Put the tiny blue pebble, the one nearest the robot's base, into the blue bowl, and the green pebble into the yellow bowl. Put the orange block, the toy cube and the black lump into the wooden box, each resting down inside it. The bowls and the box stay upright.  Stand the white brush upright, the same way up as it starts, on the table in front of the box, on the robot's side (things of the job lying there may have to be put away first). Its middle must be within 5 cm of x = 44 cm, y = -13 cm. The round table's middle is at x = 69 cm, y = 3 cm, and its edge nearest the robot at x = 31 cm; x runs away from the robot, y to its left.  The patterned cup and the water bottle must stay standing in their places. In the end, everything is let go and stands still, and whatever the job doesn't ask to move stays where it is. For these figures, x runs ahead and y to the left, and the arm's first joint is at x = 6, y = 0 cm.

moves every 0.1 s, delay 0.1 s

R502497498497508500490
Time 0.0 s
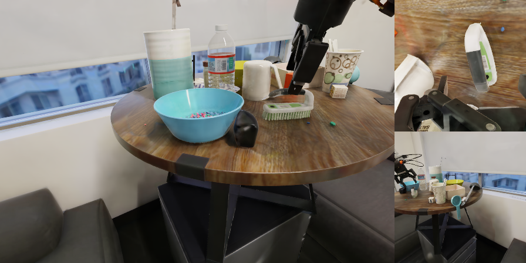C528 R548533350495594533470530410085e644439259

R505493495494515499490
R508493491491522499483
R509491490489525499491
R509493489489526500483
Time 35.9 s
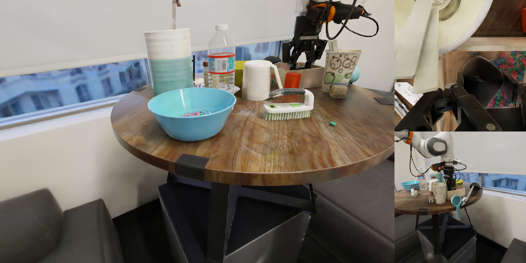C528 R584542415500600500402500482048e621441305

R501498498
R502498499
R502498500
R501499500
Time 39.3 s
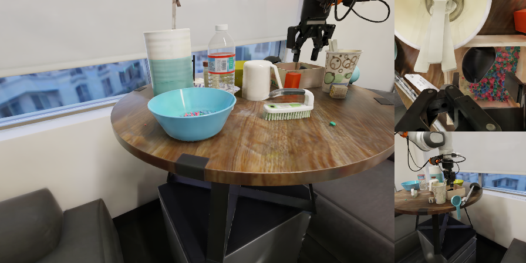C528 R587531414498600503401499484057e624439300

R497453488506509500500
R496456484506509499500
R495458480507509498500
R495463473507509498500
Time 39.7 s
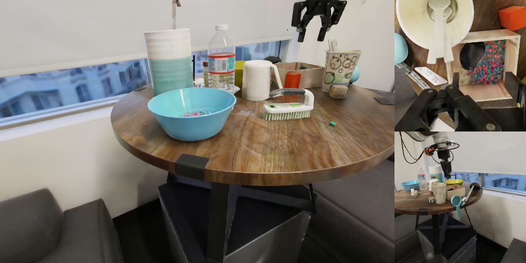C528 R587516411497600509400498491057e627437291

R496466468507510498500
R499472462507510498500
R502476459507510498500
R506484456507509498500
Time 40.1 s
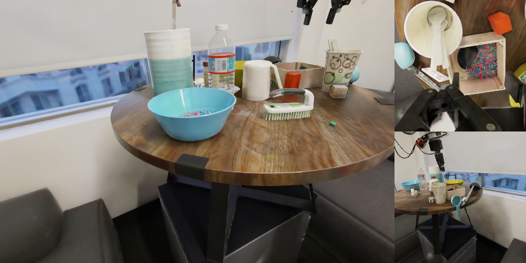C528 R586506403498599515400498499057e630436280

R510490453508509498500
R514500454508509498500
R517508455509509498500
R518519462509509499500
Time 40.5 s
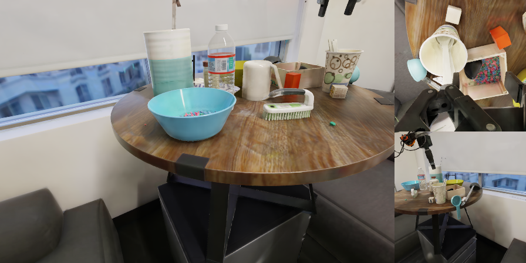C528 R589502390501598520400500507057e635437265

R518527469510509499500
R516535478511509499500
R513540484511510498500
R509543491510509498500
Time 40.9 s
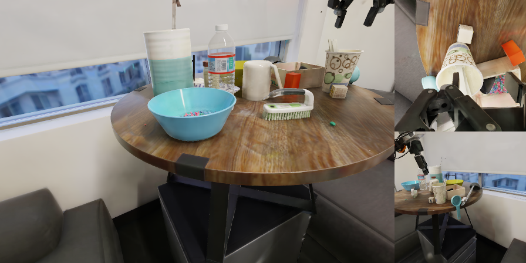C528 R594512379504596526401500515057e639441252

R506544497509507499500
R503543501508505499500
R502539504506504499500
R500530505505503499500
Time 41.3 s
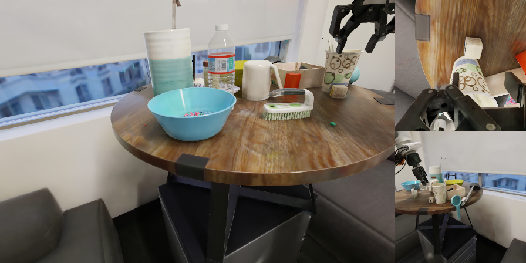C528 R596526376507595530402500520057e639442248

R499523506504502500500
R498519508504501500500
R497517509504501500500
R497515509503501499500
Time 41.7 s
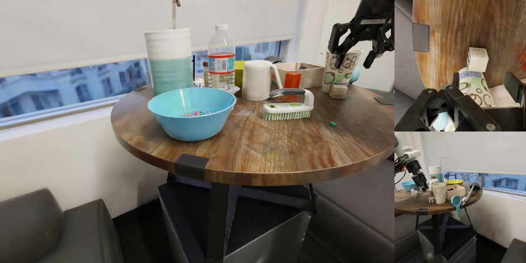C528 R597533376506595531402500521057e638442248

R496512509503501499500
R496510510503501499500
R496509510503501500500
R497509509503501500500
